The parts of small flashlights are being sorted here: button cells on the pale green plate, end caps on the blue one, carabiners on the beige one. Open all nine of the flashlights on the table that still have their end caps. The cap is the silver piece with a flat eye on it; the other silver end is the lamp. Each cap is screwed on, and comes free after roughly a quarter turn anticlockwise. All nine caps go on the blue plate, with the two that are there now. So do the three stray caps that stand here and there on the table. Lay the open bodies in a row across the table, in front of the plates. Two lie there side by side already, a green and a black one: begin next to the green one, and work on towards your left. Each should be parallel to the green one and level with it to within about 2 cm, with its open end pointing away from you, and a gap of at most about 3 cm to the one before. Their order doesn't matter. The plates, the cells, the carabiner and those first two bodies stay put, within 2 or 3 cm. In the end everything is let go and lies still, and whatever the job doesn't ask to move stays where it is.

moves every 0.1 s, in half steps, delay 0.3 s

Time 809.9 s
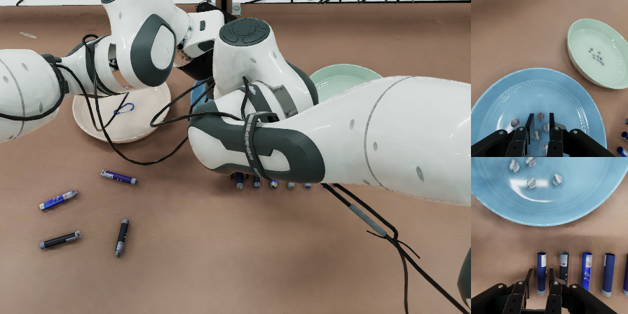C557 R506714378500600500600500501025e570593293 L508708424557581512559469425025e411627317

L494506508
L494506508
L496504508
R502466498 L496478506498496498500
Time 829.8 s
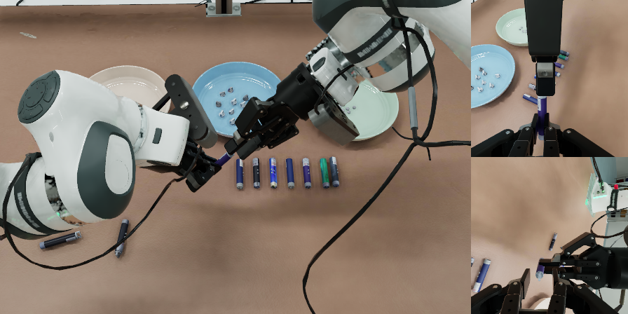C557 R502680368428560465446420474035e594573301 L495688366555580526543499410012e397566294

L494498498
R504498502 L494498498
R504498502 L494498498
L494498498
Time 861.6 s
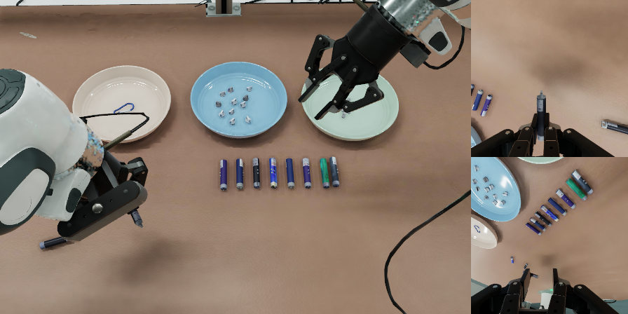C557 R533664378442577472563521425036e609560295 L462692350526596513419529449012e390553276

L543490522487450474490
L545494526485450473490
L549498530485450471490
L555500534483450471490
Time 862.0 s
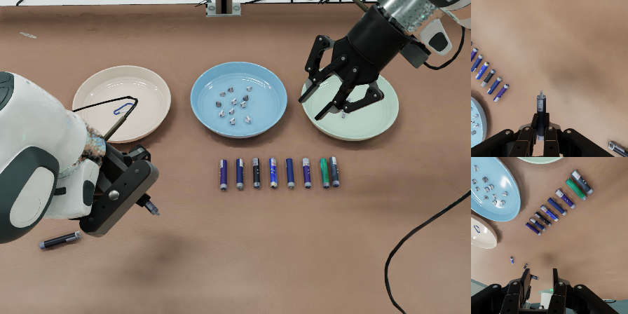C557 R533664378442577472563521425036e609560295 L467689351534593517438536430012e391553276

L557502536481450471490
L559502536479452471490
L561502536479452471490
L561502536479452471490
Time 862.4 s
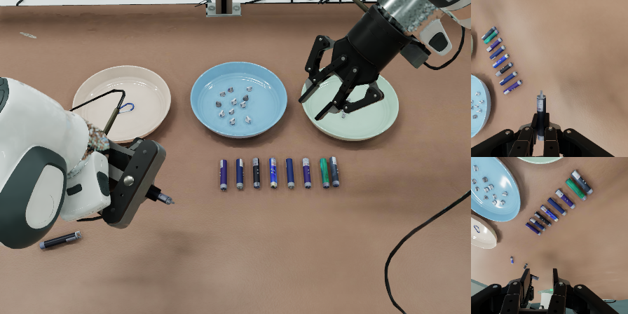C557 R533664378442577472563521425036e609560295 L471688353539590520459537417012e391554278

L561502536477452471490
L561502536475452471490
L561500536475452471490
L561500538475452473490
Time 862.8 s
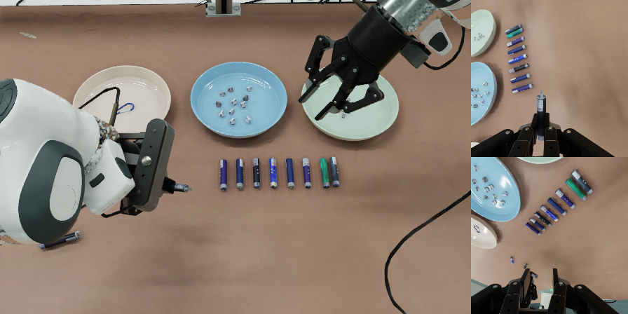C557 R533664378442577472563521425036e609560295 L478688356545586523488531406012e393557283

L561500536473452473490
R470506497494502504500 L559500534473454473490
R442514496488506510500 L559500532475456475490
R434516498486508512500 L551500528481464479490
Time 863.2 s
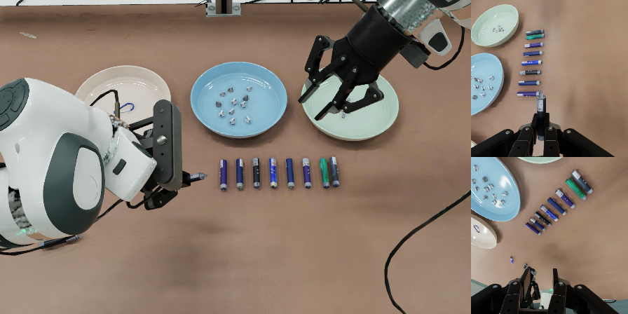C557 R533664378442577472563521425036e609561295 L484688360549583524513520403012e395560287

R418530499482512513500 L547502524483470483490
R410540503479514515500 L541502523484474485490
R400548507477516517500 L539502523484474485490
R417542515482514513500 L533502521486480488490
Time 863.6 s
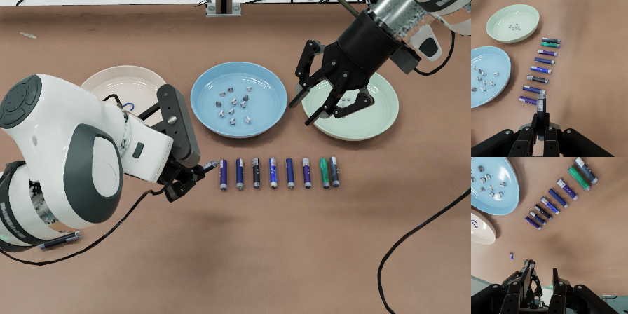C557 R528665375440574470563520425036e608561295 L489688362552582525531510405012e397562289

R421546515482514513500 L525502517490486490490
R425546515484516513500 L520502515494492492490
R428544511484516513500 L516502513494494494490
R441538514486514510500 L516502513496496494490
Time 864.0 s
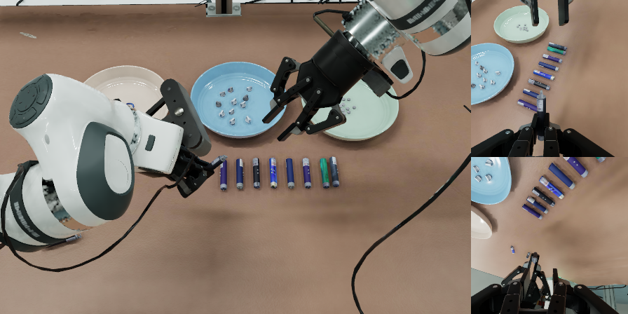C557 R517670371435567466559517421036e604565299 L492688363553581526541503409012e399563290

R447534516490510508500 L516500513496496494490
R451528520494510506500 L516500513496496494490
R453526520496510506500 L516500513496496494490
R455524520496510504500 L516502513496496494490
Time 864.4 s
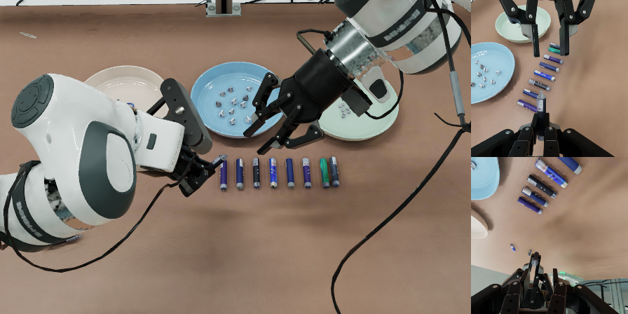C557 R510676368431562463556514418036e601569302 L492688364553581526542502409012e399564290

R461522521496510504500 L516502513496496494490
R463520521496510504500 L516502511
R465522521496510504500 L514502506
R463522521498510504500 L514502506
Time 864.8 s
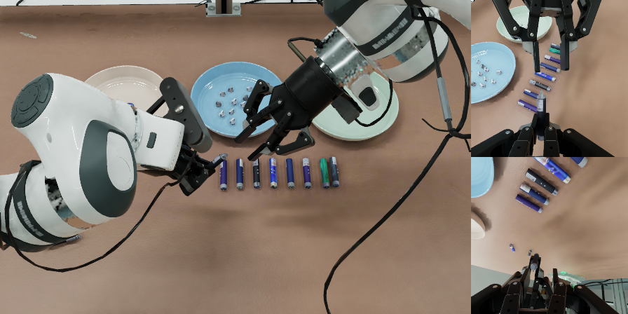C557 R507678367431562463556514418036e600571303 L492688364553580526543501410012e399564290

R463524519498508504500 L512500504
R465522521498508504500 L512500504
R469518523498508504500 L512500504
R473516525498508504500 L512500504
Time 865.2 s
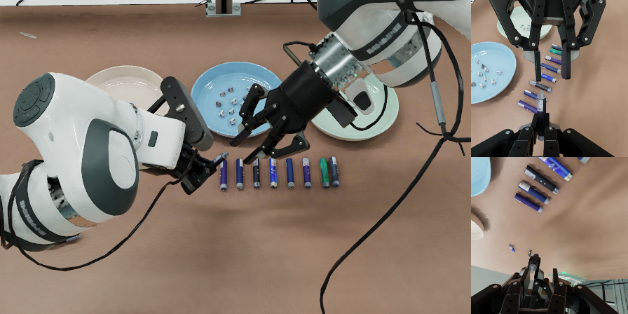C557 R505679366430562463555514418036e599572303 L493688364553580526544501410012e399564291

R475512527496510504500 L512500504
R477512525496510504500 L512500504
R477512525496510504500 L508502504
R477512525496510504500 L504502502
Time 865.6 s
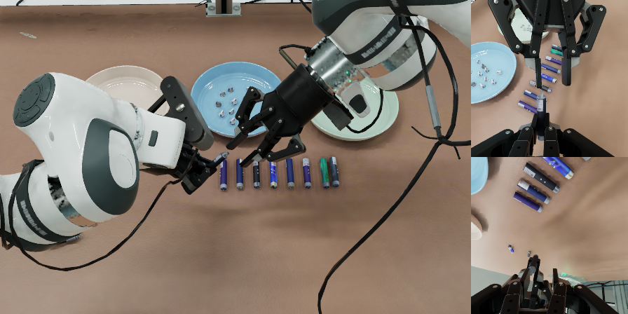C557 R504680366431562463556514418036e599572303 L493688365554580526544500410012e399564291

R477512525496508504500
R477512525496508504500
R481514521498508502500
R483510519498506502500
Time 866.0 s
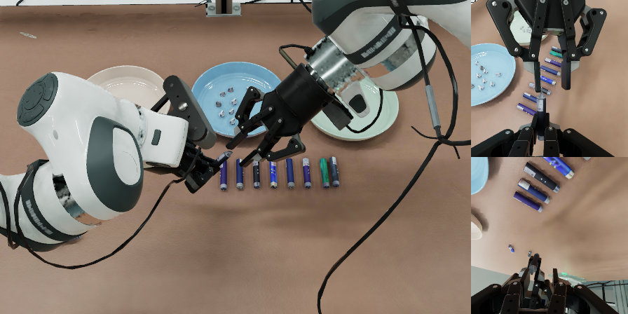C557 R503680366430562463555514418036e598572303 L494688365554580526544499410012e400565292

R485508518498506502500
R485506516498506502500
R485506516498506502500
R486506514498506502500
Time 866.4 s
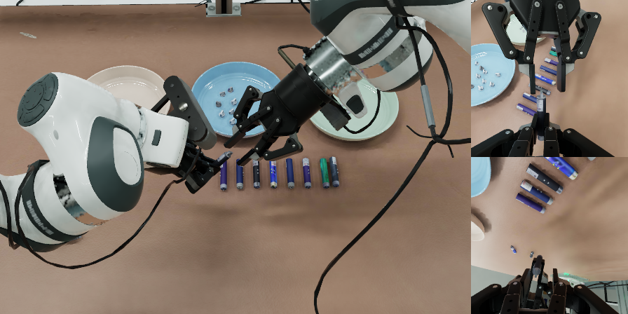C557 R503681367430561464554514417036e598573304 L494688365555580526544499410012e400565292

R486506514498506502500
R486506514498506502500
R486506514498506502500
R488504512498506502500
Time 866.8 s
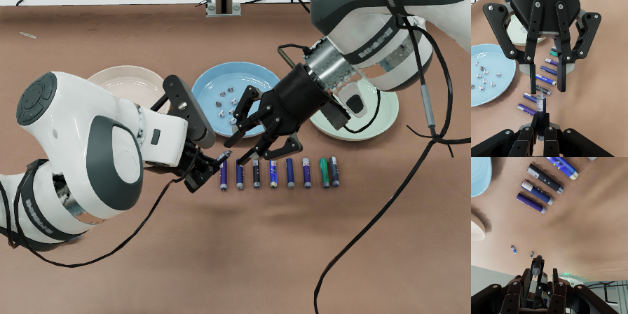C557 R502681367430561464554514417036e598573304 L494688365555580526544499410012e399565292

R492502510
R496502506
R496502506
R496500506
R496500506
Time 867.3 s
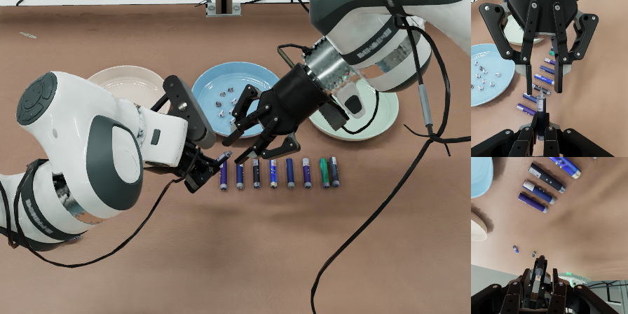C557 R502681368429561465553514416036e598574304 L494688365555580526544499410012e399565292

R496502506
R498502504
R498502504
R498502504
R498502504
R498502504
R498502504
R498502504
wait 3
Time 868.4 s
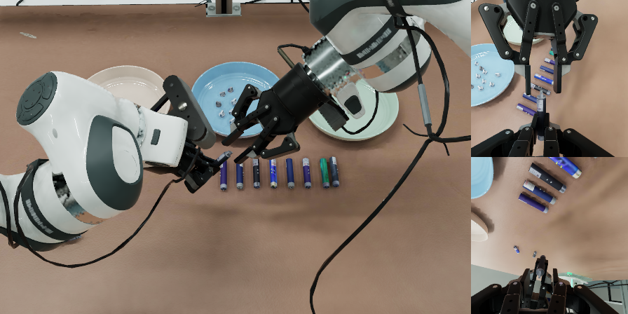C557 R501681368428561465552514416036e598574304 L494688365555580526544499410012e399565292

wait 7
R500498500498500500464
R500498500498500500464
R500500498500500500466
R502500498500498500481
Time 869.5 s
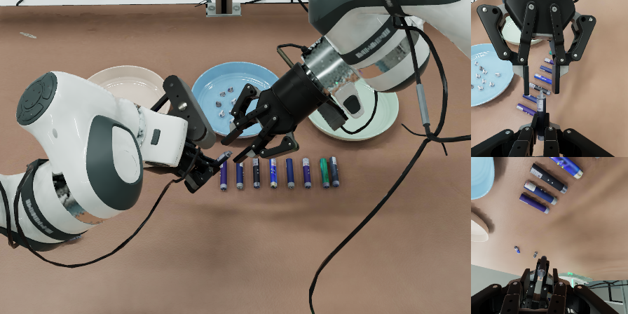C557 R501681368428561466552514416034e597574304 L494688365555580526544499410012e399565292

hold
hold
hold
hold
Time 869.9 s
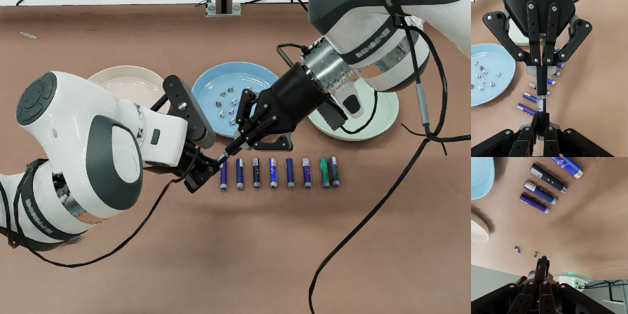C557 R501681369428560466552513415003e597574304 L494688365555580526544499410012e399565292

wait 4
R502500498531472515497
R502498498563446530497
R504498498589424543497
R504498498598416547497
R504498500602412548497
R504498500604412548497
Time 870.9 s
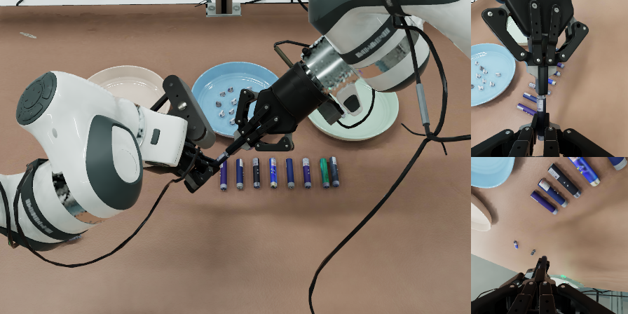C557 R501681369428560466564539434003e598574305 L494688365555580526544499410012e399565292

R504496500606412548497
R504496502608412550497
R504496502608412550497
R502498502608412548497
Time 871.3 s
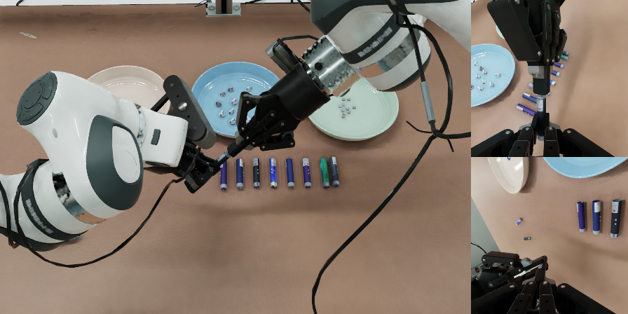C557 R501681368427559465566574487003e599575306 L494688365555580526543499410012e399565292

R502498502608412548497
R500498500608412548497
R500498500577438533497
R500498500545466518497
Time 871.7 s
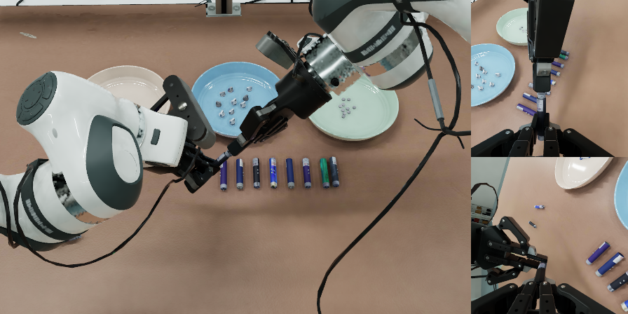C557 R502681369427559464529573562003e602575307 L494688365555580526544499410012e399565292

R500498500522484507497
R500498500514492502497
R500498498510496500497
R500498498508496500497
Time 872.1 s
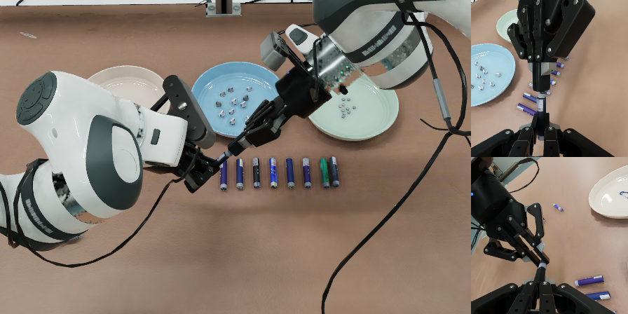C557 R502681369428559464501553585003e603575308 L494688365555580526544499410012e399565292

R500498498506498500497
R500498498506498500497
R506494500506498500497 L498500498
R510490502506498498497 L496502498
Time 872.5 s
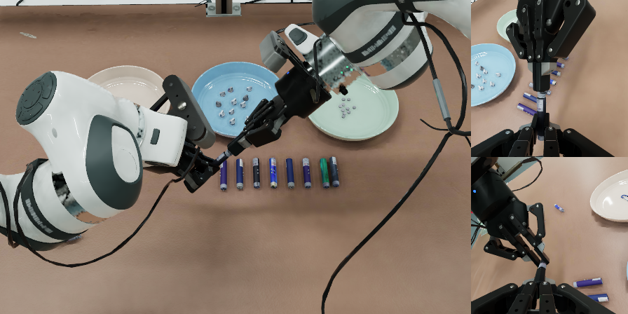C557 R502681369428559464500552586003e603575308 L494688365555580526544499410012e399565292

R518482507506498498497 L494506496
R526476511506498498497 L490508494
R535468515506498498497 L486512492
R545462518506498498497 L480518487
R559458536508504494497 L480522491492492500490
R570456554510510488497 L476528497482480499490
R573466583511520480497 L474534501476472499490
R563478594511528476497 L484524507474468499490
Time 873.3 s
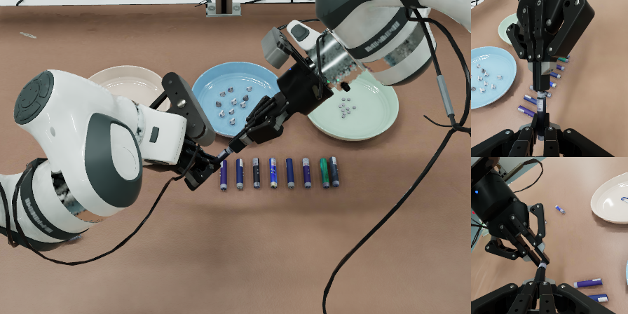C557 R503678370427558464499552586003e604574308 L495686366556578527544499410012e399565292

R539492575509526476497 L494508510478470497490
R524506571509526476497 L499494516480472497490
R517514573509526476497 L501488518480472497490
R515518583509528476497 L497486520480472497490
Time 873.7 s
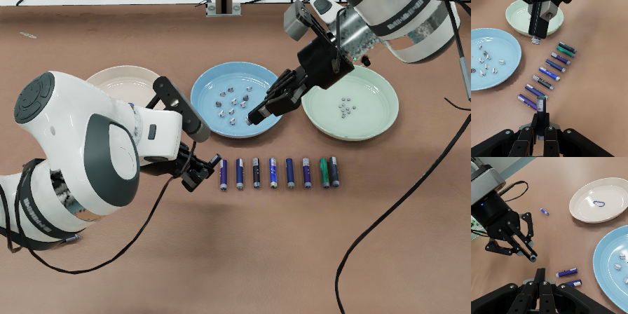C557 R512674384428565476513547587003e606572307 L491692365553582524556488418012e401565291

R513522593509528478497 L495488522482472499490
R513528598509526480497 L493492522482472501490
R510532602509526480497 L493496522480472503490
R507526576507518484497 L495496518486480504490
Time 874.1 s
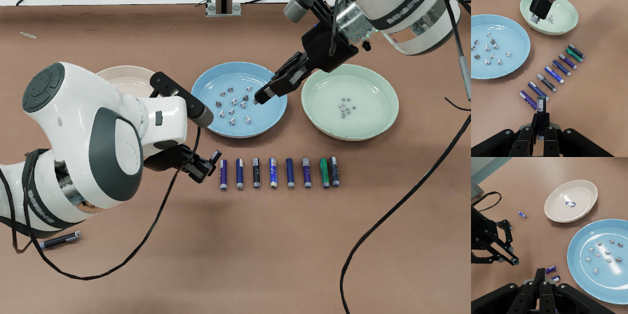C557 R514675395431571488529543585003e605573308 L492691367551583523567478429012e404565289

R505530576506516486497 L495496518486480504490
R505534580508516486497 L495498518486478506490
R509540592508518486497 L493500522484474505490
R505532572508514488497 L493500520488482506490
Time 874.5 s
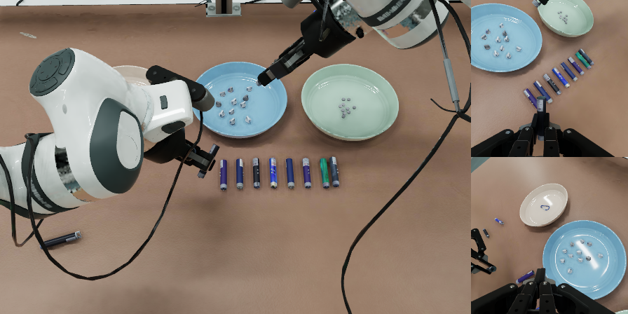C557 R515678407435576497541539583003e603579311 L492691369548585522576473440012e407565286

R504548566506514488497 L495504522488482508490
R504562562506514488497 L495508522486478510490
R504572564508514488497 L495512526484474511490
R502586554508512488497 L497518530482470513490
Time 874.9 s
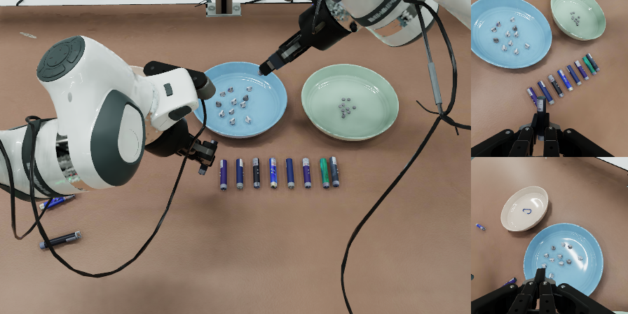C557 R517683417437578502547536580003e601585314 L492690371545587520581470450012e408565285

R501596542506510490497 L497526534479468517490
R499578528506508492497 L497526534483474515490
R497568520506506492497 L497534534483472521490
R495556516506504494497 L497540532483470525490
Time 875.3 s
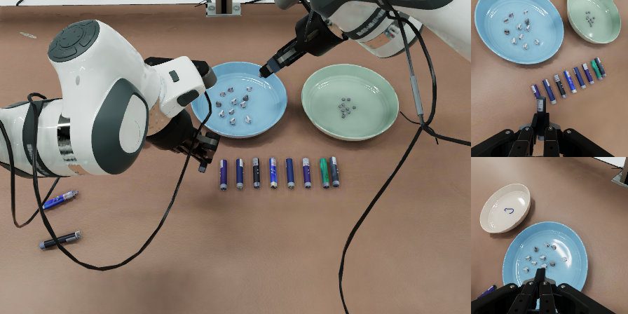C557 R518695424440579508554533578003e598594318 L491690372538591516589469467012e411566284

R494544514504502496497 L495544530481468533490
R494538512 L497546532481470537490
R496524512 L497546532483474541490
R496510512 L497548534484476543490
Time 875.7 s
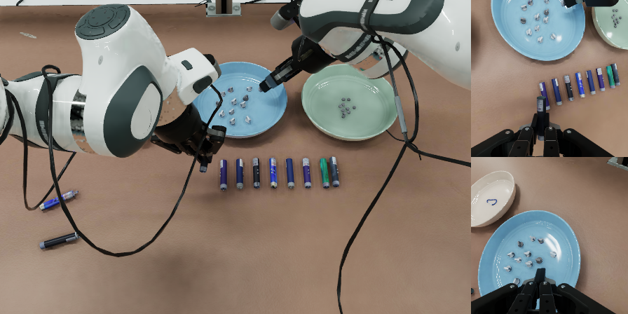C557 R518705425442581509556532577003e597601320 L491693373529595510595473482012e415570284

R496500512 L495558534491484538490
R496494510 L495566536497490530490
R496494510 L493558534501494520490
R496494508 L489556530504496514490
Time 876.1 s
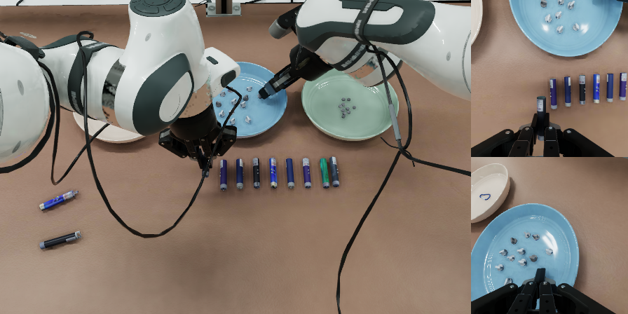C557 R518710425442581509556532576003e596604321 L491697373511599500599489497012e422578286

R498496506 L487546526504498512490
R498496506 L485538523504498510490
R498498506 L485528523504498508490
R498498506 L485526523504498506490
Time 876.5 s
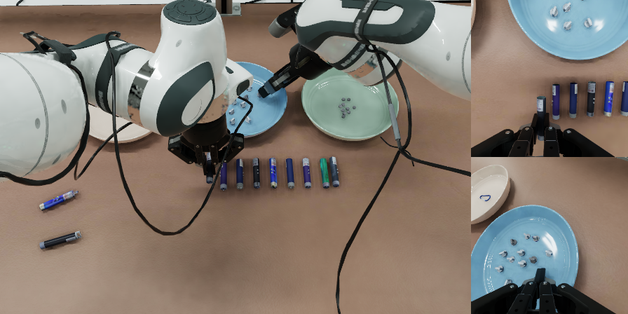C557 R518710426442581509556531577003e596605321 L492705374504600498600496500012e427586289

R498498506 L485526523504498506490
R498498506 L487528524506498506490
R498498506 L489526524506498506490
R498498506 L491528524506498504490
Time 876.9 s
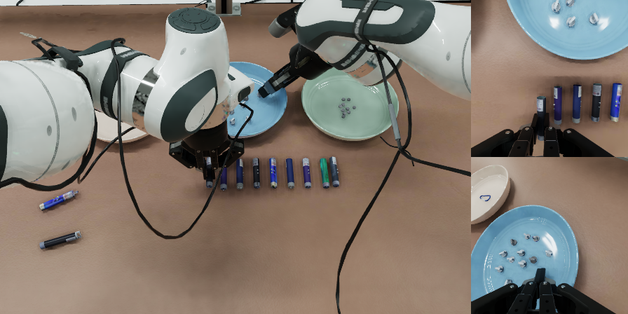C557 R518710426442581509556531577003e596605321 L492709374503600497600497501012e428588290

L491530524506498504490
L493526524506498504490
L493522522504498504490
L495516522
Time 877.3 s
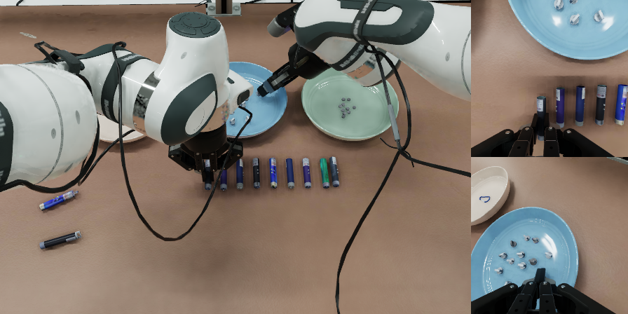C557 R517709426442581511556530577003e596605321 L491711374502600497600498501012e428589290

L495514522
L493512522
L491512520
L491514520
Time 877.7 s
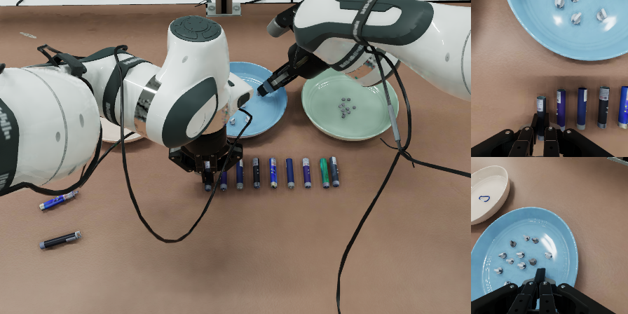C557 R517709426443581511556530577003e596605321 L491712374502600498600498500012e429590290

L491514520
L491514520
L491514520
L491512520
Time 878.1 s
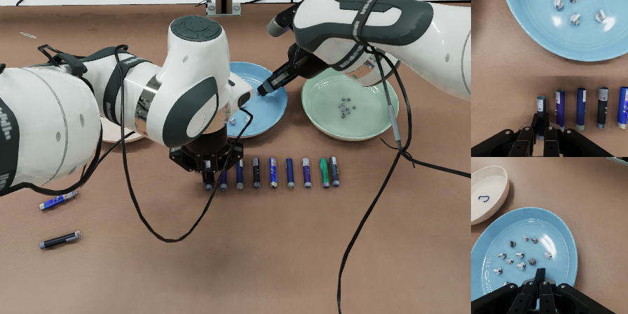C557 R517709426443581511557530577003e596605321 L491712375502600498600498501012e429590290

L491512518
L496508514
L498506508
L498502506
L498502506
L496502506
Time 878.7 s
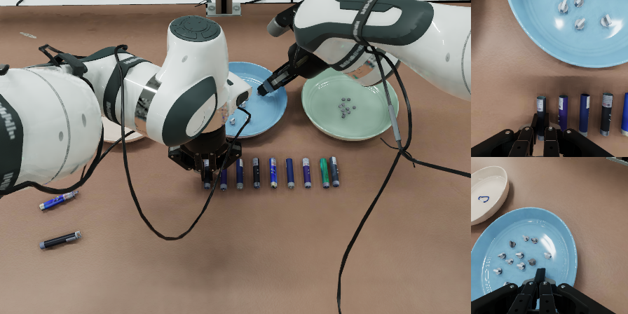C557 R517709426443581511557530577003e596605321 L490713376501600498600499502012e429592291

L496502506
L496502506
L496502506
L496502506
L496502504
L498502504
hold
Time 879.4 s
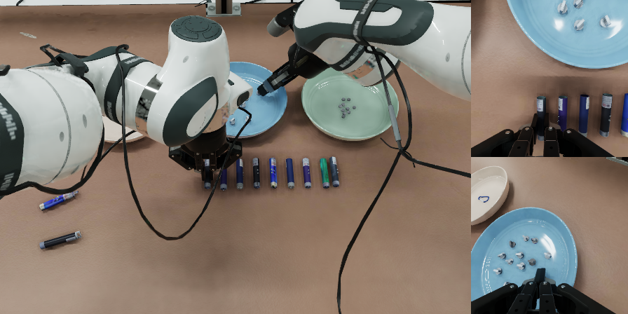C557 R517709426443581511557530577003e596605321 L490713376501600499600499502012e429592291

hold
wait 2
R500500498500500500522 L500502500502500500514
R500500498500500500522 L500500500502500500513
R500500498500500500522 L500500500502500500513
